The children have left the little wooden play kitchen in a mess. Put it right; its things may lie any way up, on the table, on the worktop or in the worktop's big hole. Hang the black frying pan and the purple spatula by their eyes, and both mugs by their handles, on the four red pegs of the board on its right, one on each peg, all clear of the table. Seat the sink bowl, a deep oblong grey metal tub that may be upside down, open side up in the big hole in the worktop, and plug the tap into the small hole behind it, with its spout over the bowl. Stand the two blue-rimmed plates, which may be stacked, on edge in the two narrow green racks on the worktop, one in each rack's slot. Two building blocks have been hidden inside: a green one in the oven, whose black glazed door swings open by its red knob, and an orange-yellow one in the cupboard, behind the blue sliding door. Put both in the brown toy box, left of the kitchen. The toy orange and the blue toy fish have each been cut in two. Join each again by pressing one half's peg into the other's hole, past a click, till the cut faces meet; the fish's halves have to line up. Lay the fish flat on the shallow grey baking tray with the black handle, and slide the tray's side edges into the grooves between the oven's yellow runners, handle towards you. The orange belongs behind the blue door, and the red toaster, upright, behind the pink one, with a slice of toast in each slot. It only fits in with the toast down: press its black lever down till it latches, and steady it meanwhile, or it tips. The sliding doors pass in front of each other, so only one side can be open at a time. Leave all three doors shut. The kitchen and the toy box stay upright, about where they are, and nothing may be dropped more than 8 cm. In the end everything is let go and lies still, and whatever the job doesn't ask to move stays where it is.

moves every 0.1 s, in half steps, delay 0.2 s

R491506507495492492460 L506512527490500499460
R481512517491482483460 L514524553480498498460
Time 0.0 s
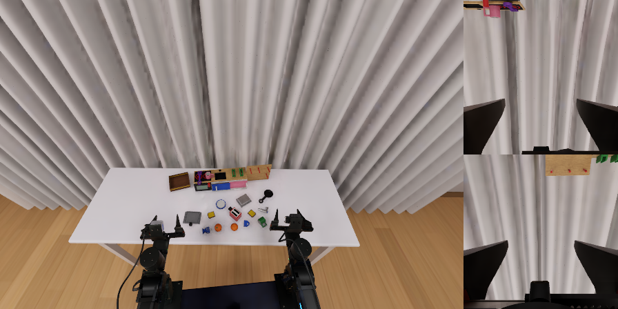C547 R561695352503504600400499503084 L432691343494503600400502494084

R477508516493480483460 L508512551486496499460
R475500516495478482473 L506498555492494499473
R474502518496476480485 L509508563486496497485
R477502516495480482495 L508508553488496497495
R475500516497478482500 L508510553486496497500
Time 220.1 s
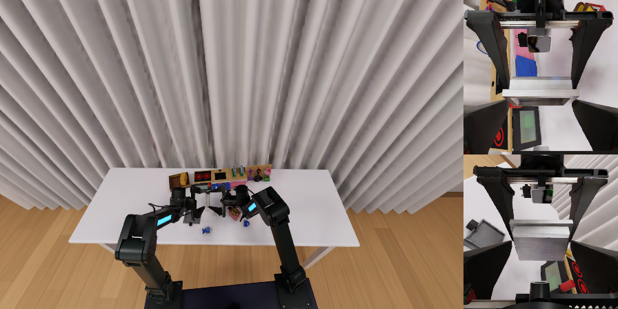C547 R468721378402515515500430572074 L466722379554561558498569428074

R542490497
R548494496511504489500 L501494508507502513490
R553496492522504480500 L505490516514508527490
R561498495528506472500 L506490527519510536490
R567506495529508468500 L506494529519512538490
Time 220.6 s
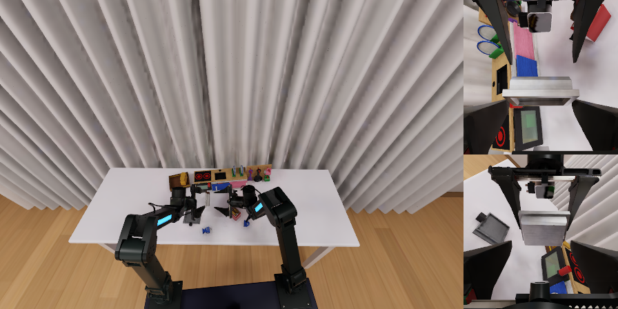C547 R478720376403518516498428570074 L466722380552562558495571430074

R573508496529508468500 L507498533517512539490
R575506494529506468500 L509500537515512541490
R579508494529506468500 L511500541515512541490
R581506492529506468500 L509500543515512541490
R552508496520504478500 L502502526510508527490
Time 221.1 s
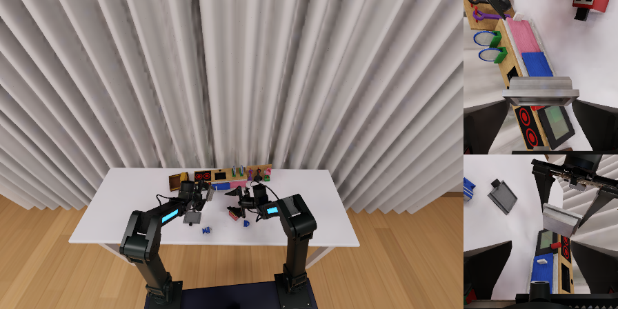C547 R494719374410535526483417553074 L469719388541566563467575442074

R550506496520504480500 L504504528510508527490
R565504493522504476500 L509504537510508531490
R554502496518504479500 L505502533508506527490
R556504496518504479500 L506502531508508527490
R567506491522504476500 L507506539510508531490
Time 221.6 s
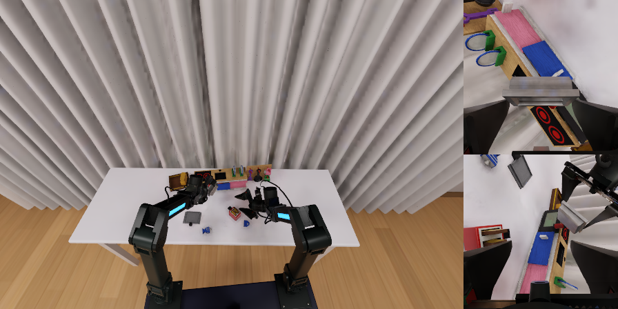C547 R508719372418545535470413539074 L473719397531569566446570453074

R558502497520506480500 L503506532508506527490
R560502497520504478500 L508504531508508527490
R569502493522504476500 L509504539508508531490
R561502495518504479500 L505504535508506529490
R561504493518504477500 L506508531506508529490
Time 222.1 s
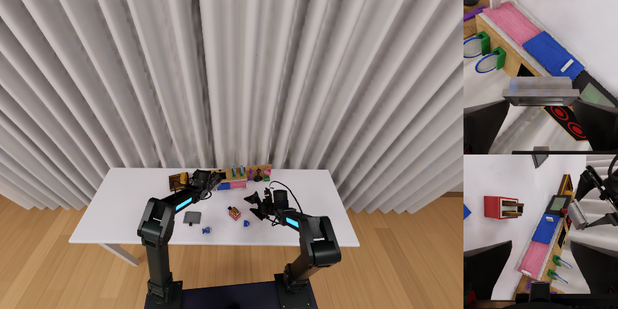C547 R521719370426551544457414528074 L475720405523569568430561462074

R569502491522504476500 L505508537507508533490
R561502495518504479500 L503506532506506529490
R561502493518502477500 L506508531506506529490
R571500492522504476500 L505510535505508533490
R561500493518502479500 L502510528506506529490
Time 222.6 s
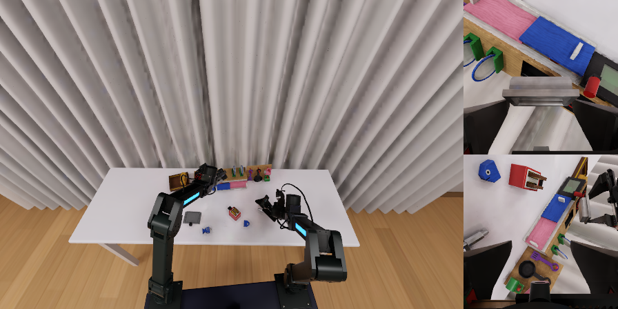C547 R535719368436555554445418518074 L478721413514569571417547471074

R561500493520502478500 L502510524506508531490
R569498489522502476500 L504508530505508533490
R555498492520502480500 L502508526504506528490
R551498492518500481500 L500510520504506528490
R553496492520500481500 L499510518504506528490
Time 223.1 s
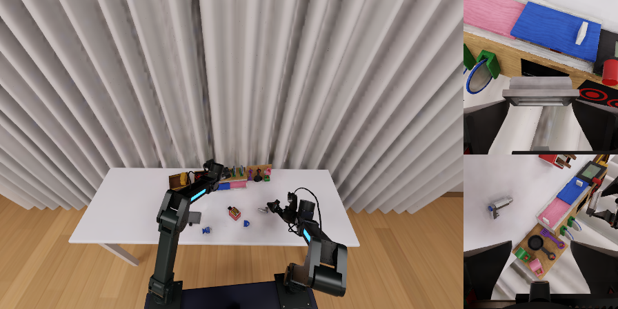C547 R551720366448555565432427508074 L481722420505568573406529480074

R553496492518502479500 L501510518504504528490
R531496494513500487500 L499508512502502520490
R524496498511498489500 L495506508503502516490
R524496498511500491500 L495506508503502516490
R526496498511500491500 L495506510503500514490
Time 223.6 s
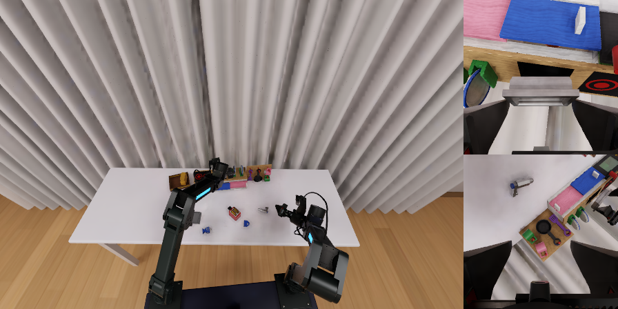C547 R561719365456554572424435502074 L483724424498566575402513486074

R522494498509500491500 L497504508503500512490
R518494497509500493500 L498502506503500510490
R516496497507500493500 L497502508503500510490
R516496497507500493500 L497502508503500510490
R516494499509500493500 L496504506501498510490
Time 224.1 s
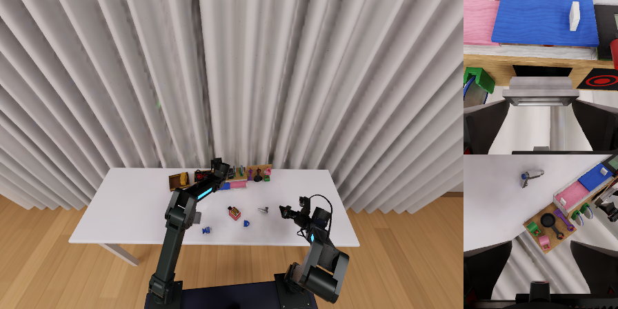C547 R566719364459552575420440499074 L483725425494565576401505489074

R512496499506500496500 L496504506501498508490
R506496500 L496504502502498506490
R502496500 L496504500
R502494502 L496502500
R502496500 L494502502
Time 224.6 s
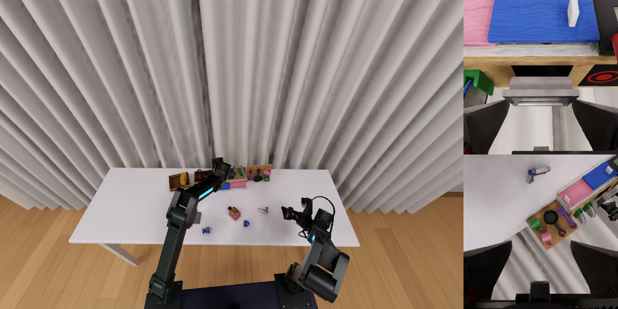C547 R569719364461551577418443497074 L483725426493564576400500490074

R502496500 L496504502
R500496502 L498504500
hold
hold
hold
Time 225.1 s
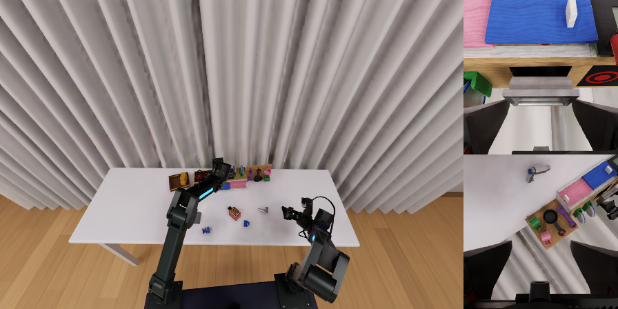C547 R569719364461551577418443497074 L482725426491564577401499489074

hold
L500508500
L500518500
L500514500
L500516500
L502512502
L500516502
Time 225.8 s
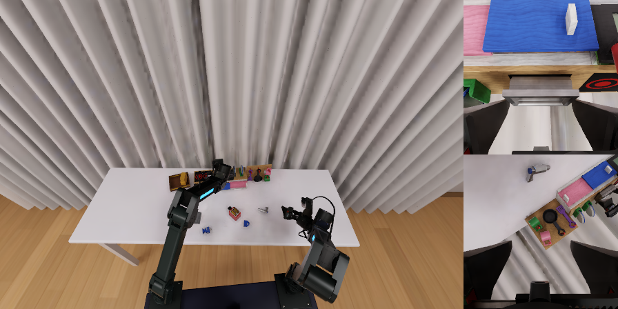C547 R569719364461551577418443497074 L482728426491564577401499489074

L500518500
L500516500
L500516502
L500510502
L500504500
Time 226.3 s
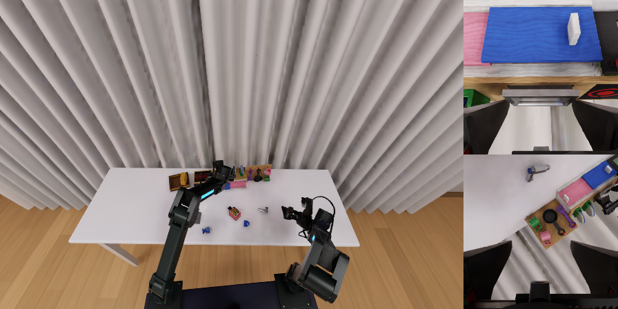C547 R569719364461551577418443497074 L482731426491563577401499489074

hold
hold
R492510505497488490460 L500500500500498500514
R483518511491476481460 L500500500500498500509
R477526510488470477466 L500500500500500498507
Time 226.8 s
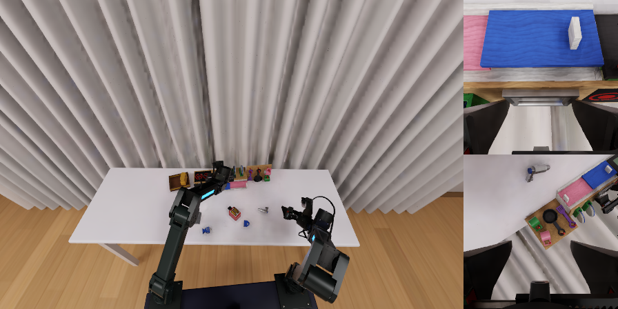C547 R569719364461551576418443496068 L482732426491563577401499489074

R477530506488468475485
R477532506488468475495 L503494486
R477532506488468475500 L504484474
R477530506488468475500 L505474468
R477530506488466475500 L507472466
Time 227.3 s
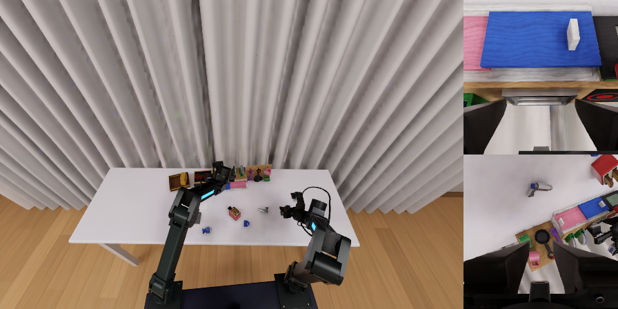C547 R563724368454564562412457479028 L482731425491563577401499488081

R477530506486466475500 L501476462503500492460
R478530504486468475500 L498480456505502484460
R478530504486468475500 L498480456508504477462
R480530504486468475500 L502480456510506475481
R480530504486468475500 L500480456510506473492
